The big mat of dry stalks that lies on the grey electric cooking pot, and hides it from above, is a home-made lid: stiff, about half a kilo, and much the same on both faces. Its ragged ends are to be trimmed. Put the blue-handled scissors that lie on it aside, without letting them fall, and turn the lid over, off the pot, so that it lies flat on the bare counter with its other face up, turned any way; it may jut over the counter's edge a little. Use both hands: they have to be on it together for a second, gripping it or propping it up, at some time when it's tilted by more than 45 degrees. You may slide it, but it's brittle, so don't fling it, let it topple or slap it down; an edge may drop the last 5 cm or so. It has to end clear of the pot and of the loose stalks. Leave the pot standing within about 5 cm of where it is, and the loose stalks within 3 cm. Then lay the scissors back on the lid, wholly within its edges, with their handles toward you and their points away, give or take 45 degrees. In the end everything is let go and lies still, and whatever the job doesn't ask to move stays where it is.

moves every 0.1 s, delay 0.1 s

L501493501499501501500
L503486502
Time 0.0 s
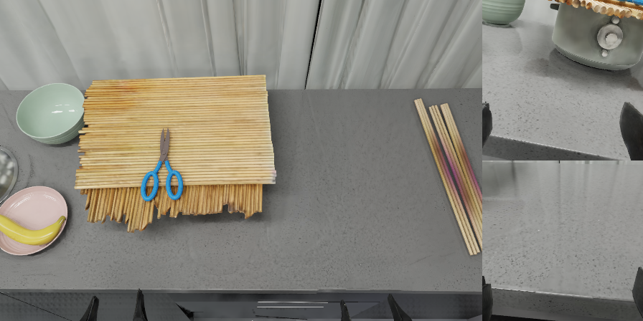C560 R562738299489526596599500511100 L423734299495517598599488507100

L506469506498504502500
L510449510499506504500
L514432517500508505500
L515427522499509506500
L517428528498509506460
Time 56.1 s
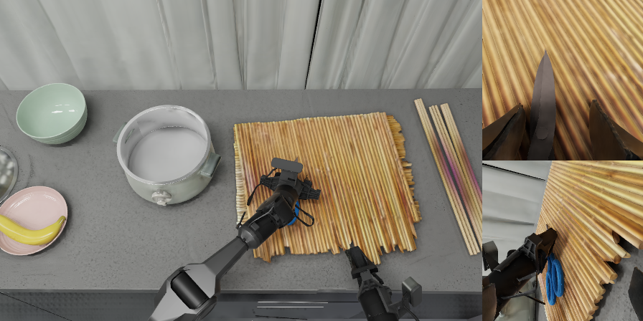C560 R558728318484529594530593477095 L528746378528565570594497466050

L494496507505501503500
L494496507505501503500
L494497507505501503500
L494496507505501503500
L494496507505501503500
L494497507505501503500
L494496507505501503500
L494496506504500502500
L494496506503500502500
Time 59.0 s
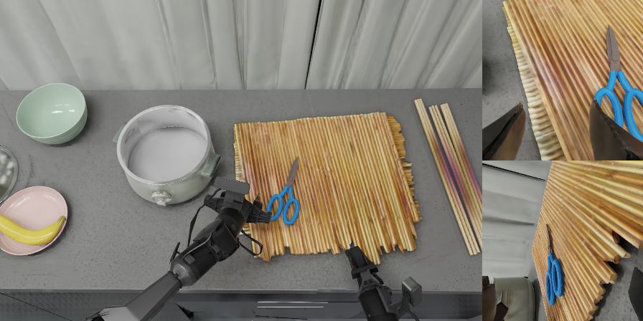C560 R558728318484529594530593477095 L494723354522567571595502469050

L487472486505504498500
L485464484504503498500
L480457481504503498500
L481458483503503499500
L487463488503503499500
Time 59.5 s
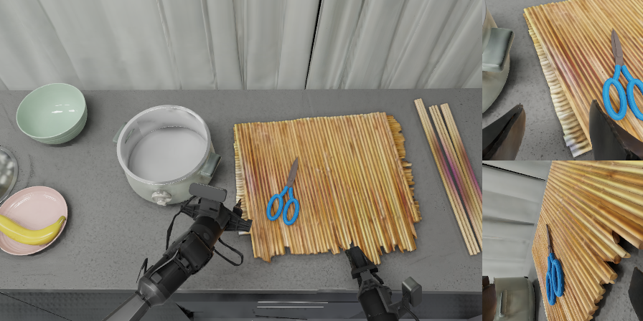C560 R558728318484529594530593477095 L483711345524565572595501468050

L498476496503503499500
L505483501504503499500
L508487504504503499500
L509488504504503498500
L509487504504503498500
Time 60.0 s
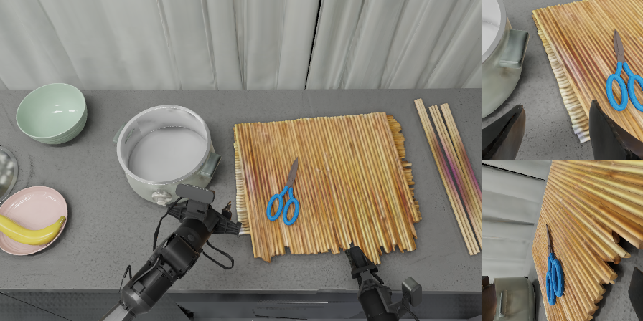C560 R558728318484529594530593477095 L479706342524566571595501468050

L509487505505503498500
L508490504504502498500
L507494503503502499500
L505497503
L503499502
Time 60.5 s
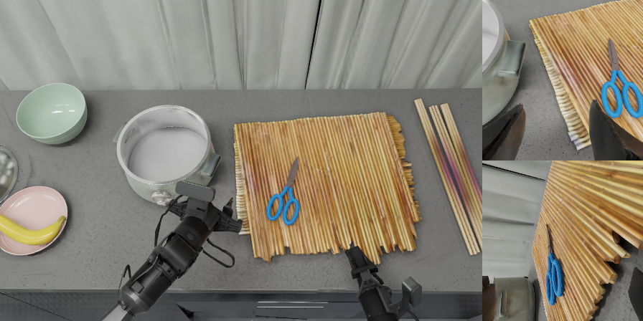C560 R558728318484529594530593477095 L481703343526563573594500466050

L502501501
hold
hold
hold
hold
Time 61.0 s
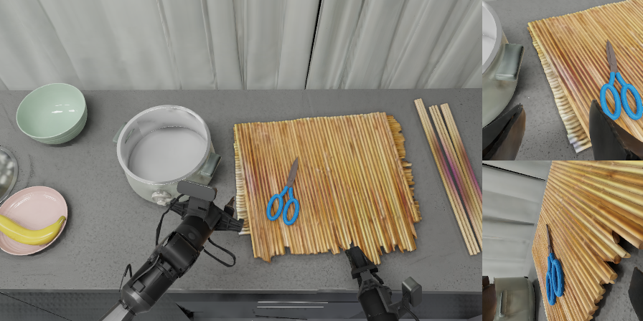C560 R558728318484529594530593477095 L481703344526563573594501466050

hold
hold
hold
hold
hold
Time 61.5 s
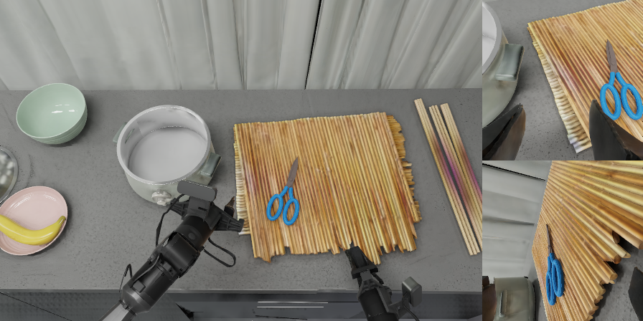C560 R558728318484529594530593477095 L481703344526563573594501466050

hold
hold
hold
hold
hold
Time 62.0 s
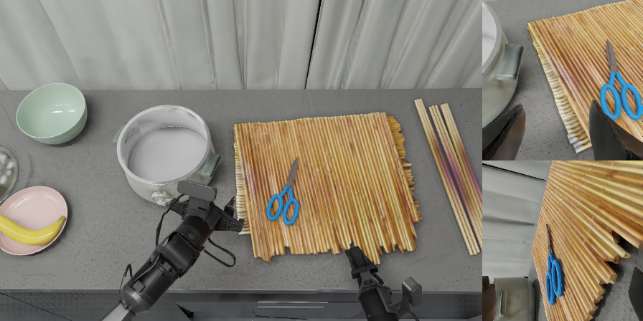C560 R558728318484529594530593477095 L481703344526563573594501466050

done
